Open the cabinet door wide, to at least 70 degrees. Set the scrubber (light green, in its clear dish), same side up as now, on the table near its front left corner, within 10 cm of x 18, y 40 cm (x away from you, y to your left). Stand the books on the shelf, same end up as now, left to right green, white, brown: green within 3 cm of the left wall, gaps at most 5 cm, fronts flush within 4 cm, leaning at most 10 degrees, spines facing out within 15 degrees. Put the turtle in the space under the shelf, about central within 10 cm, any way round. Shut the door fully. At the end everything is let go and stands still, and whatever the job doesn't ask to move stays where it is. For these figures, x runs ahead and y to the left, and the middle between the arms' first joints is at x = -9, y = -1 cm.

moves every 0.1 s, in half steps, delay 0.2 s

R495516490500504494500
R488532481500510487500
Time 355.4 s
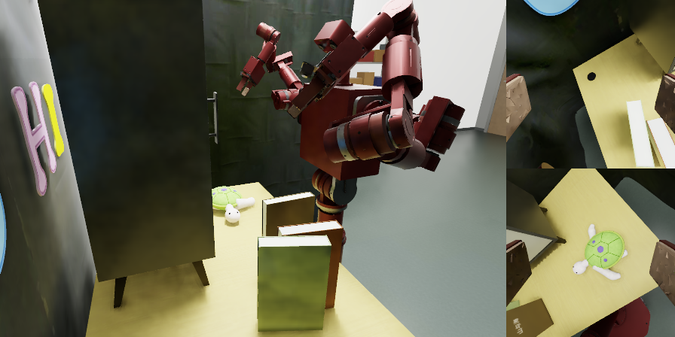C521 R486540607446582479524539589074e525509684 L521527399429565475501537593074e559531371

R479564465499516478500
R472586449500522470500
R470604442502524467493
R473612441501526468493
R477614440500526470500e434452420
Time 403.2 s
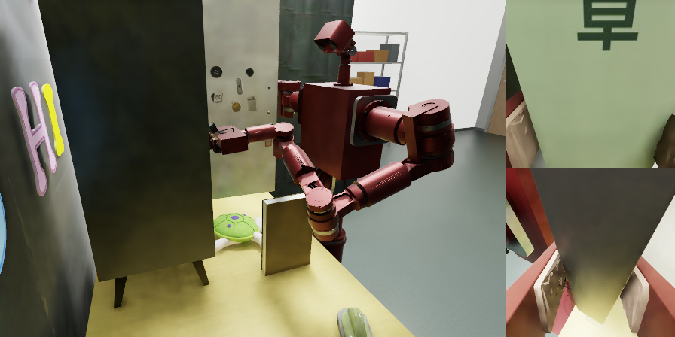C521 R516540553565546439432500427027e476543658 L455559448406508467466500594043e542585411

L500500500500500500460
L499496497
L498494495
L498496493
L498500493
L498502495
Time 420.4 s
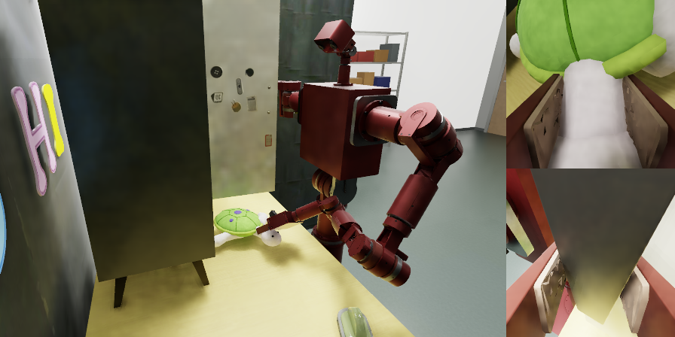C521 R516540553565546439432500427027e476543658 L507657496420554525552542575031e571615406

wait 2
L512486496502498505490
L522474491505496510490
L537452486509494516490
L546434481511492523490
L528424476512492526490
L512416474511492528490e537512486
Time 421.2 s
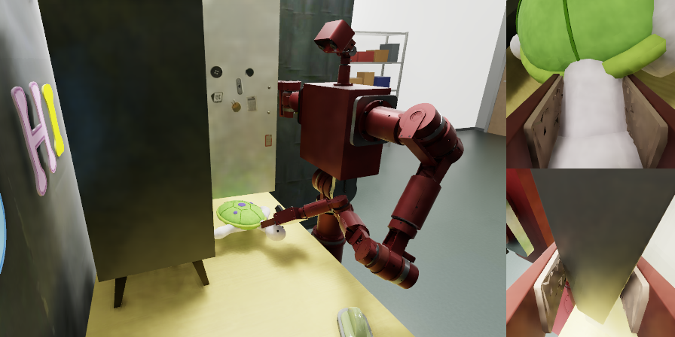C521 R516540553565546439432500427027e476543658 L514644493411539524541543580031e576617404

L480424473507492522490e517502487
L455434471507492515490
L425444466505494508490
L403452462504494501490
L393462461503494492490
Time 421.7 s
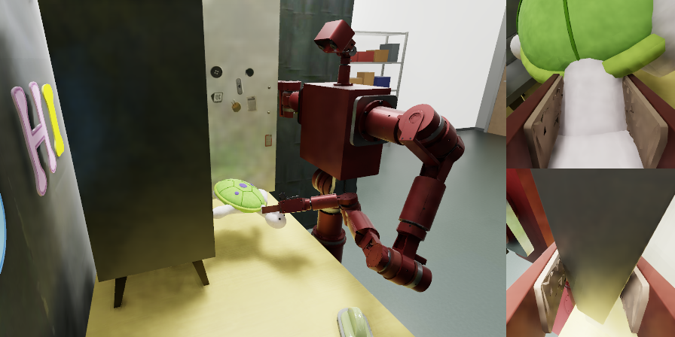C521 R516540553565546439432500427027e476543658 L506627486405525521530543585031e577616400

L390470462501494485490e449454483
L390474464500496483490e445450488
L389478466498498482490
L391480471497498484490
L391480477496498488490
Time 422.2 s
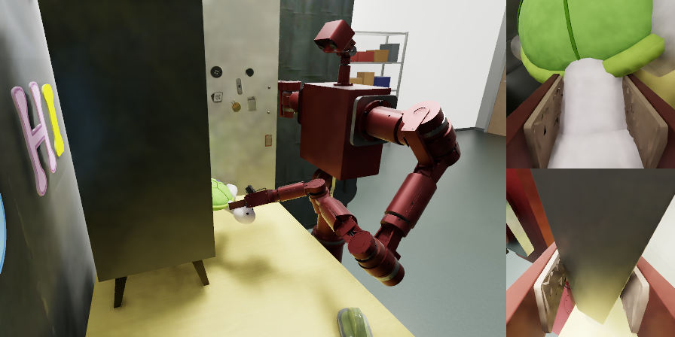C521 R516540553565546439432500427027e476543658 L473620475409538516532539587031e562602396

L405492486495502492490
L410498490496502494490
L422504499497502497490
L432514505497504497490
L444524507
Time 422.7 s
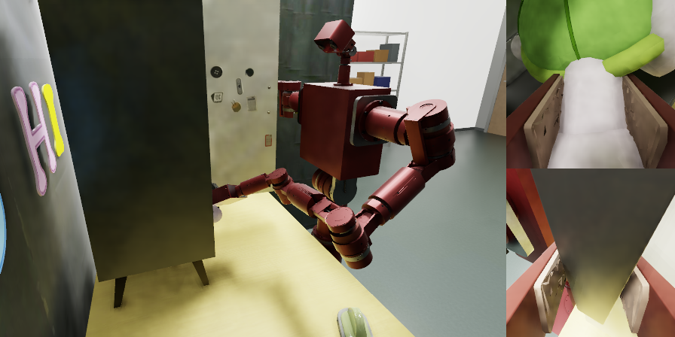C521 R516540553565546439432500427027e476543658 L449619472412544516535540585031e550590399

L452530510498502499490
L456532505
L458528497
L474526495
L486524497
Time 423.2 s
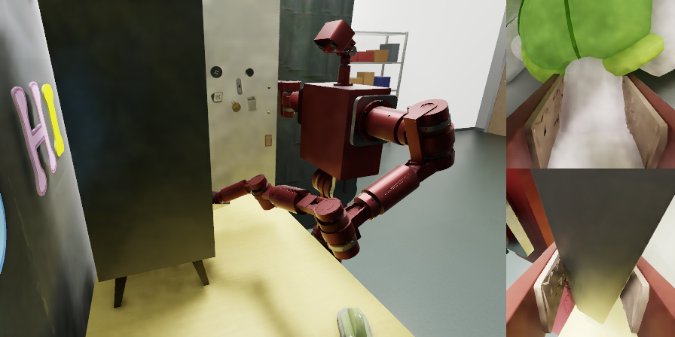C521 R516540553565546439432500427027e476543658 L437626473412545516537541583031e546588404

L492512497500502500532
L498504499500502500532
L500500500500500500519
hold
hold
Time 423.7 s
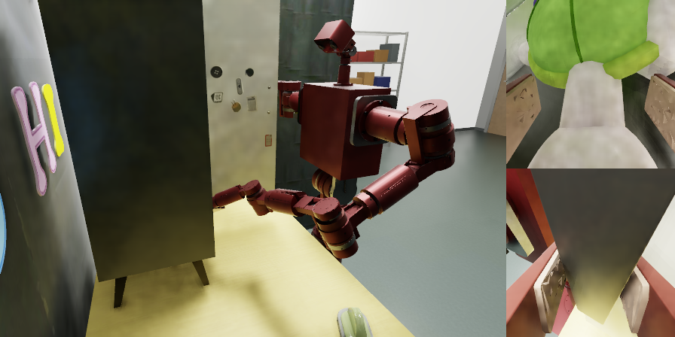C521 R516540553565546439432500427027e476543658 L435628473412545517538541583062e546589406

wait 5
L506496500507494498500
L511490500516488497500
L516486502525482496500
L523482502532476495500
L535476504533474497500
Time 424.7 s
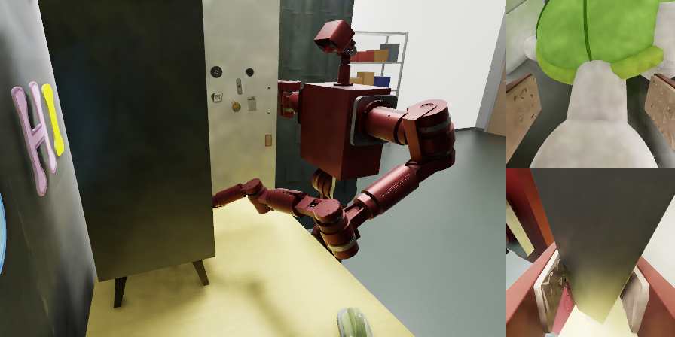C521 R516540553565546439432500427027e476543658 L437626472412545513528528592062e548593406

L544472508533474502500
L568470506530478511500
L591466502527480519500
L605486475524490517500
L615508449519498513500
